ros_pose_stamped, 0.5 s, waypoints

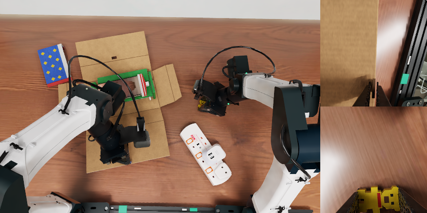R 363 -140 14, 12 50 -85, 97 -26 -1, 39. L 149 103 107, -39 -35 -85, -86 -19 47, 8. Camera 43 1 750, 39 1 -92, 2 -100 -1
right_pose: {position: {x: 0.3630, y: -0.1405, z: 0.0145}, orientation: {x: -0.765, y: -0.586, z: -0.210, w: 0.169}}
right_gripper: {position: 0.0392}
left_pose: {position: {x: 0.1487, y: 0.1033, z: 0.1069}, orientation: {x: 0.770, y: -0.577, z: -0.054, w: 0.267}}
left_gripper: {position: 0.0077}

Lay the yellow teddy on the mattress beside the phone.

right_pose: {position: {x: 0.3786, y: -0.1265, z: 0.0847}, orientation: {x: -0.782, y: -0.568, z: -0.214, w: 0.141}}
right_gripper: {position: 0.0245}
left_pose: {position: {x: 0.1532, y: 0.1093, z: 0.1135}, orientation: {x: 0.772, y: -0.577, z: -0.056, w: 0.262}}
left_gripper: {position: 0.0199}
